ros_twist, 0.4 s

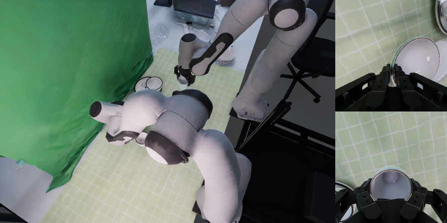R 392 -246 111, 0 0 -100, -98 22 0, 70. L 540 136 79, -14 -38 -92, -29 -87 40, 8. Camera 134 501 1061, 23 -46 -86, -90 -45 0

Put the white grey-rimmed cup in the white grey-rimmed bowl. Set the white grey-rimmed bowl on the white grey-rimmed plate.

right_twist: {linear: {x: 0.000, y: 0.000, z: 0.000}, angular: {x: 0.00, y: 0.00, z: 0.00}}
right_gripper: {position: 0.030}
left_twist: {linear: {x: -0.069, y: -0.114, z: 0.003}, angular: {x: 0.00, y: 0.00, z: 0.00}}
left_gripper: {position: 0.000}
